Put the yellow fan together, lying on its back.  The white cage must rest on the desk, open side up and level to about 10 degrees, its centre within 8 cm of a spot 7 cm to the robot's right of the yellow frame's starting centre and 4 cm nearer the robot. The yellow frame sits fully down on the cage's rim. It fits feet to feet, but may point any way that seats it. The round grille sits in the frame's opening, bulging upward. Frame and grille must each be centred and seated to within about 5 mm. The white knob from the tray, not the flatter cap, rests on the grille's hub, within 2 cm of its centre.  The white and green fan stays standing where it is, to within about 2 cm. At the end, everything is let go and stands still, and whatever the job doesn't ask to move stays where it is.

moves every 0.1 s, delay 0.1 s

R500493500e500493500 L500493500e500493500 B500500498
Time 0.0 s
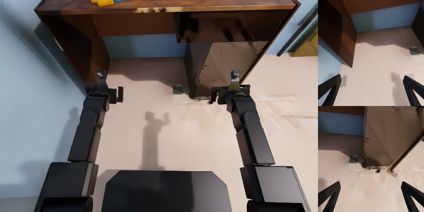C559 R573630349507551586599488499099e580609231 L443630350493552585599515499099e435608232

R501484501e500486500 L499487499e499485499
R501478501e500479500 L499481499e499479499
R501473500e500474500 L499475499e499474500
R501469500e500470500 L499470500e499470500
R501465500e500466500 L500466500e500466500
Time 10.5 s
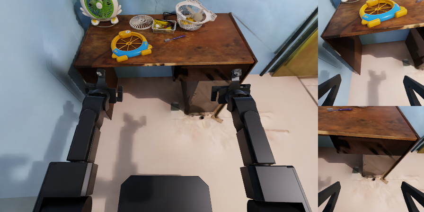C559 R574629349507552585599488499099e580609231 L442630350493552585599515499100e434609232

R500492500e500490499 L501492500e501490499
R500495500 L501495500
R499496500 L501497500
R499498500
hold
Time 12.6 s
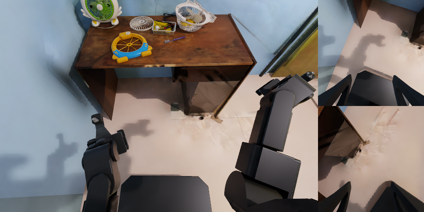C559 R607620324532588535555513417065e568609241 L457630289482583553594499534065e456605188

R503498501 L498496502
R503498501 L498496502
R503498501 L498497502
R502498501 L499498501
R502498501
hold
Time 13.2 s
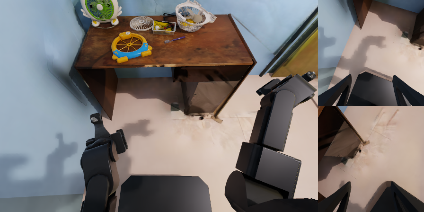C559 R607619324532588535555513417065e568609242 L456629289482582554594499533065e455605188

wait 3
B505500500
B510501500
B515502500
B519503500
B520503500
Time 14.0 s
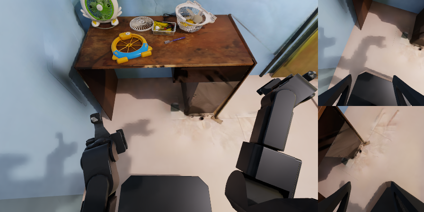C559 R607619324532588535555513417065e569609242 L456629290482582554594499533065e455605188

B521504501
B521504501
B521504501
B520504500
B520504500
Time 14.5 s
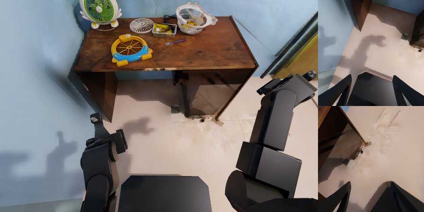C559 R607619324532588535555513417065e569609242 L456629290482582554594499533065e455605188

B520504500
B520504500
B521504501
B521504501
B521504501
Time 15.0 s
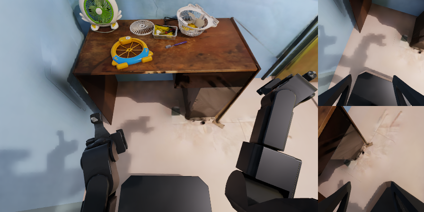C559 R607619324532588535555513417065e569609242 L456629290482582554594499533065e455605188

B521504500
B520504500
B520504500
B520504501
B520504501
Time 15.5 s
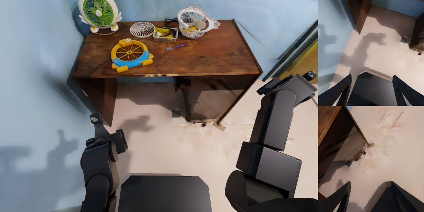C559 R607619324532588535555513417065e569609242 L456629290482582554594499533065e455605188

B521504500
B521504500
B521504500
B521504501
B520503501
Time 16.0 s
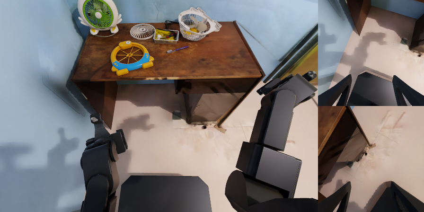C559 R607619324532588535555513417065e569609242 L456629290482582554594499533065e455605188

B520503501
B520504500
B520504500
B521504500
B521504500
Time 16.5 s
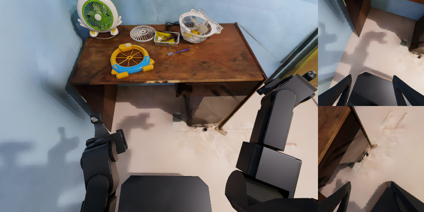C559 R607619324532588535555513417065e569609242 L456629290482582554594499533065e455605188

B521504501
B521504501
B521504501
B521504501
B520504500
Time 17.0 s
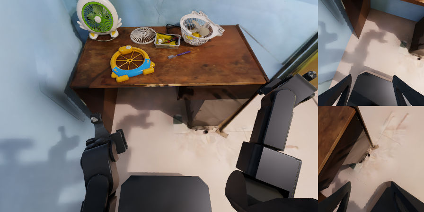C559 R607619324532588535555513417065e569609242 L456629290482582554594499533065e455605188

B520504500
B520504501
B520504501
B521504501
B521504501
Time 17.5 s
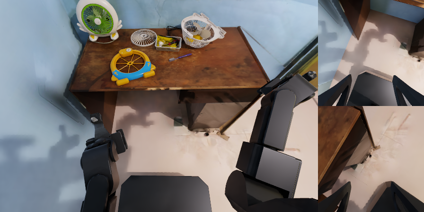C559 R607619324532588535555513417065e569609242 L456629290482582554594499533065e455605188

B521504501
B521504501
B520504501
B520504500
B520504500
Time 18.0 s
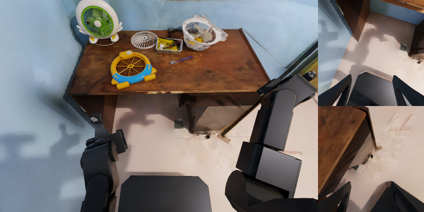C559 R607619324532588535555513417065e569609242 L456629290482582554594499533065e455605188

B520504501
B521504501
B521504501
B521504501
B521503501
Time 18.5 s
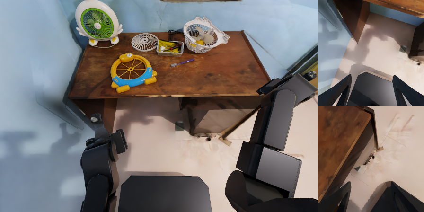C559 R607619324532588535555513417065e569609242 L456629290482582554594499533065e455605188

B521503501
B520504501
B520504501
B520504501
B520504501
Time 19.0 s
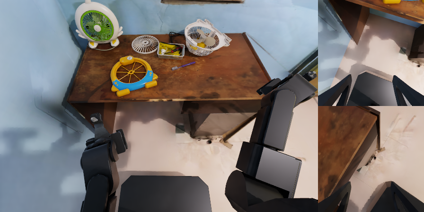C559 R607619324532588535555513417065e569609242 L456629290482582554594499533065e455605188

B521504501
B521504501
B521504500
B521504500
B521504501
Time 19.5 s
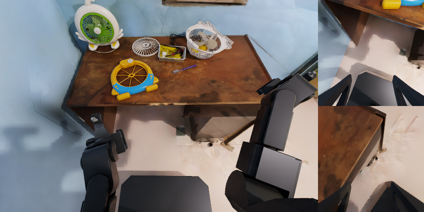C559 R607619324532588535555513417065e569609242 L456629290482582554594499533065e455605188

B520504501
B520504501
B520504501
B520504501
B521504501
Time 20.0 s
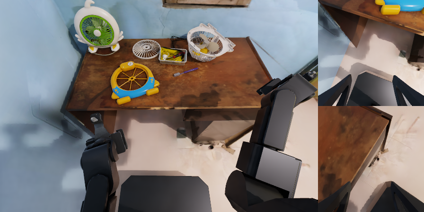C559 R607619324532588535555513417065e569609242 L456629290482582554594499533065e455605188

B521504501
B521504501
B521504501
B521504501
B520503501
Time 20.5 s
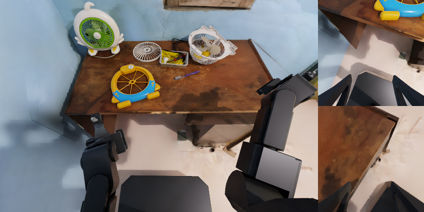C559 R607619324532588535555513417065e569609242 L456629290482582554594499533065e455605188

B520503500
B520504500
B520504501
B521504501
B521504501
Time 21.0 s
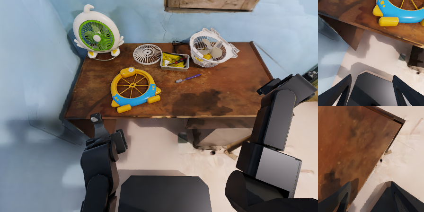C559 R607619324532588535555513417065e569609242 L456629290482582554594499533065e455605188

B521504501
B521504501
B521504501
B520504501
B520504501
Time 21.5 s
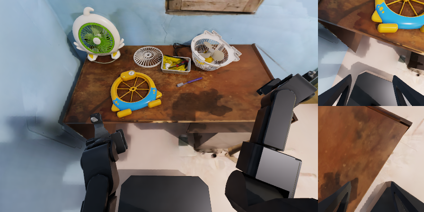C559 R607619324532588535555513417065e569609242 L456629290482582554594499533065e455605188

B520504500
B521504501
B521504501
B521504501
B521504501
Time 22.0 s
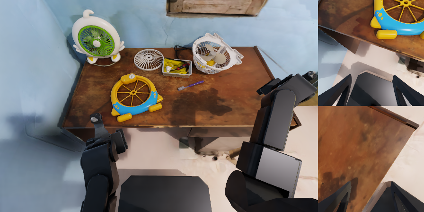C559 R607619324532588535555513417065e569609242 L456629290482582554594499533065e455605188

B521504501
B520504501
B520504500
B520504500
B520504501
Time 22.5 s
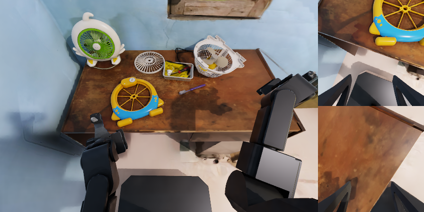C559 R607619324532588535555513417065e569609242 L456629290482582554594499533065e455605188

B521503501
B521503501
B521504501
B521504501
B521504501
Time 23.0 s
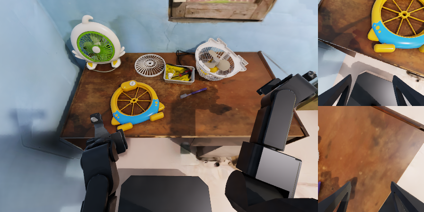C559 R607619324532588535555513417065e569609242 L456629290482582554594499533065e455605188

B520504501
B520504501
B520504500
B520504500
B521504501
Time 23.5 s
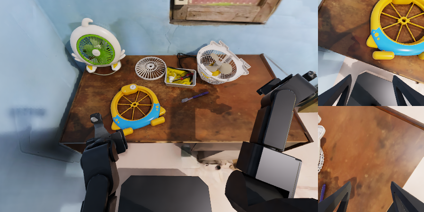C559 R607619324532588535555513417065e569609242 L456629290482582554594499533065e455605188

B521504501
B521504501
B521504501
B521504501
B520504501
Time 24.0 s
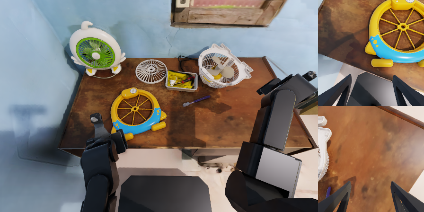C559 R607619324532588535555513417065e569609242 L456629290482582554594499533065e455605188

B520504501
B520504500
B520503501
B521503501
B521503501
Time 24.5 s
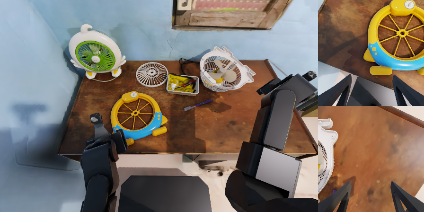C559 R607619324532588535555513417065e569609242 L456629290482582554594499533065e455605188

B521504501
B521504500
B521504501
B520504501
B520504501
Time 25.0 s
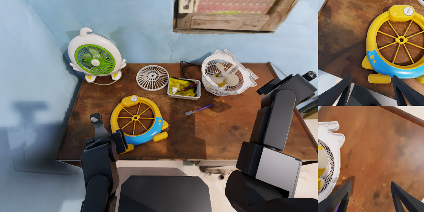C559 R607619324532588535555513417065e569609242 L456629290482582554594499533065e455605188

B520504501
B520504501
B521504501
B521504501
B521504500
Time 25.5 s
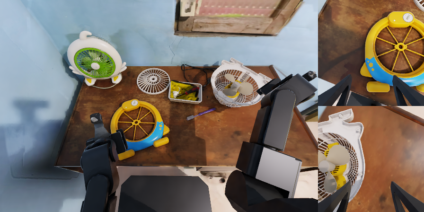C559 R607619324532588535555513417065e569609242 L456629290482582554594499533065e455605188

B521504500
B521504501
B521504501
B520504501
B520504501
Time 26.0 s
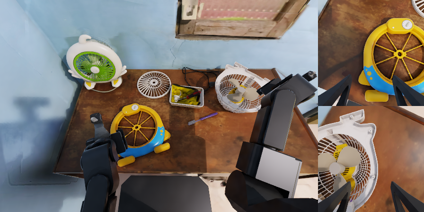C559 R607619324532588535555513417065e569609242 L456629290482582554594499533065e455605188

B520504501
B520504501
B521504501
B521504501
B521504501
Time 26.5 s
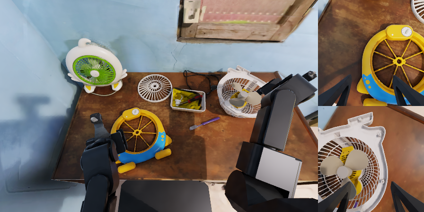C559 R607619324532588535555513417065e569609242 L456629290482582554594499533065e455605188

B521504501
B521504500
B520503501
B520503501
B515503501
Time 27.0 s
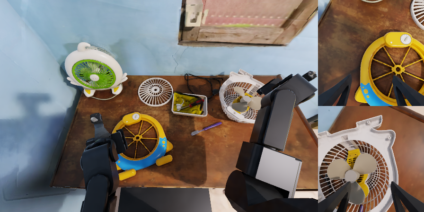C559 R607619324532588535555513417065e569609241 L456629290482582554594499533065e455605188

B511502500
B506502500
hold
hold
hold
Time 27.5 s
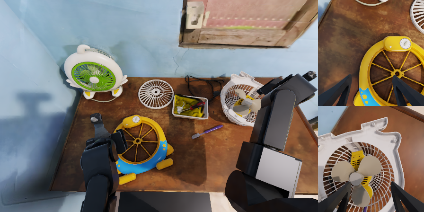C559 R607619324532588535555513417065e569609240 L456629290482582554594499533065e454605188

R511510490498495496500 L495517498499500500500
R522520480497491492500 L490534496497500500500
R532527468494491490500 L485549490493500500500e477496497
R532526467494490491500 L482553488493499500500e477496497
R520513482497494494500 L487533491495500502500
R510505491498500498500 L496517492495499500500
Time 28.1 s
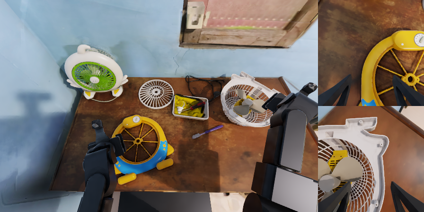C559 R617628315537585537567502426065e577610228 L452642290483582554595499532065e448605188

L498506495
R500499502 L498503497
L498503498
L498503498
L499503498
L500502498
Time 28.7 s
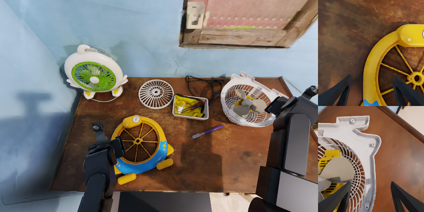C559 R619629314538585536568501426065e579609226 L452644288483584552595499533065e447604188

L500502499
L500501499
hold
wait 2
R499510500 L500512498
R497521500500499500500 L500524496500499500500
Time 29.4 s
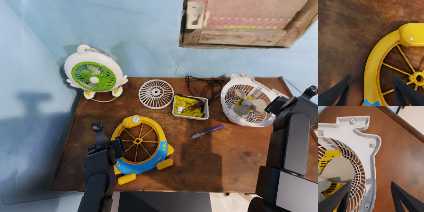C559 R620629314539584536567501426065e578610226 L451646289482583553594500533065e447604188

R496529498 L501531493
R497529496 L503530494
R499519495 L504517498
R498510494 L504507499e498501503
R499504496499499500460 L505499502501499499460e498501503
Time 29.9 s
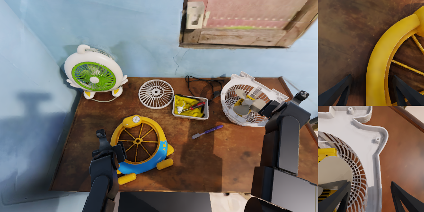C559 R619638315538585536568501426065e577610225 L450656286481584550594501535065e447604187

R499503496500499500460 L504498503501501499460
R499503496500500500460 L506499504501502499460
R499503495499500501470 L503498504501501500465
R498502498499499500479 L503499502500501500465
R499501498500500500479 L502499501500501500465
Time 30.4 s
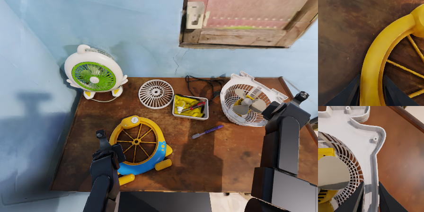C559 R619638315539584537568501426023e577610225 L451656286481584550594500535036e447604187

R499501498500500500479
R499501498
R499501498
R499501498
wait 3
R499493498 L500492501
R499485497501500501490 L500484501
R500474497503500502490 L500475499
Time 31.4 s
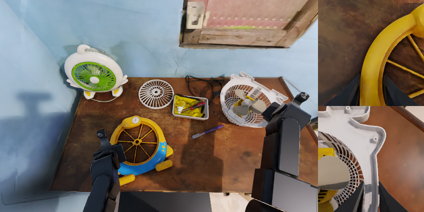C559 R618638313537586536568501427023e577610223 L452656285482586548594500534036e446604188

R503463499505500501490 L497465501
R506452503509500500490 L493463502504500501490
R507445506511501499490 L490466499503500501490
R507444507511496498490 L481469500502505501490e471493497
R506449504510490497490 L473468505502509501490e456490501
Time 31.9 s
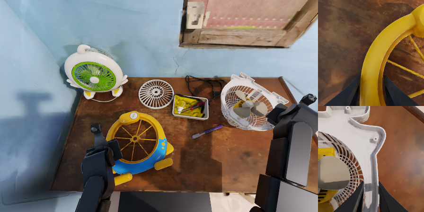C559 R614631308529589536569506428023e578610219 L450643286484585549595499533036e442603187

R500461498508481496490 L461470507502512503490
R495469496507475496490 L458471509503512502490
R489475494506472496490 L454474509503513503490
R486474497506472496490e544478473 L453474509503513503490
R480473502507472496490e545476482 L453476506502512503490
